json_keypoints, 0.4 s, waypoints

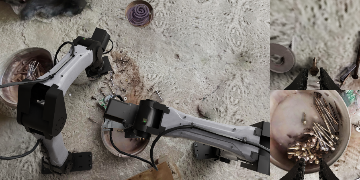R 127 40 132, 1 19 -98, 100 -7 0, 20. L 361 153 20, -1 1 -100, 24 -97 -1, 17. Camera 85 27 794, 24 -2 -97, -9 -100 0
{"right": {"points": [125.5, 16.7, 249.3, 107.0, 41.5, 131.6, 146.7, 38.7, 131.5]}, "left": {"points": [362.6, 152.5, 139.8, 365.7, 135.0, 19.7, 356.6, 171.3, 20.0]}}

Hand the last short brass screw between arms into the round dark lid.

{"right": {"points": [125.7, 10.8, 256.0, 106.2, 36.2, 138.6, 146.3, 33.7, 138.3]}, "left": {"points": [362.6, 152.5, 139.9, 365.7, 135.1, 19.7, 356.6, 171.3, 20.0]}}
